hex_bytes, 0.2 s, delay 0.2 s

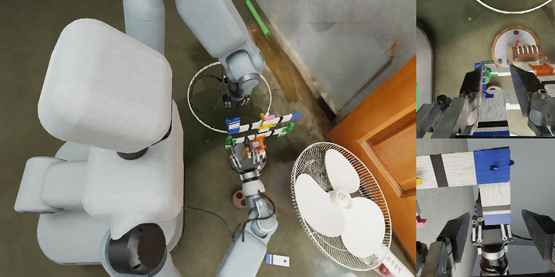R 115 811 329, -23 -13 96, -97 -1 -24, 58. L 94 795 448, -1 99 12, 98 -1 19, 29. Camera 1290, 0 93 38, 100 0 0

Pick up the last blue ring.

7FE7FB8068008008006C87FC7F97FF800800800B31
